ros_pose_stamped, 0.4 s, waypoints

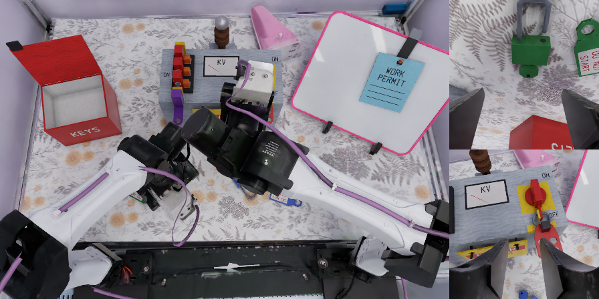R 321 -29 298, 93 -20 -32, -21 -98 0, 35. L 236 182 70, 2 -3 -100, -63 78 -4, 80. Camera 22 27 893, 31 -1 -95, -3 -100 0
right_pose: {position: {x: 0.3212, y: -0.0288, z: 0.2983}, orientation: {x: 0.807, y: -0.087, z: 0.581, w: 0.062}}
right_gripper: {position: 0.0354}
left_pose: {position: {x: 0.2360, y: 0.1816, z: 0.0696}, orientation: {x: -0.334, y: 0.943, z: -0.019, w: 0.005}}
left_gripper: {position: 0.0798}

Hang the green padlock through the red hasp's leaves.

right_pose: {position: {x: 0.3206, y: -0.0279, z: 0.2980}, orientation: {x: 0.808, y: -0.083, z: 0.580, w: 0.060}}
right_gripper: {position: 0.0360}
left_pose: {position: {x: 0.2262, y: 0.1852, z: 0.0598}, orientation: {x: -0.318, y: 0.948, z: 0.001, w: -0.007}}
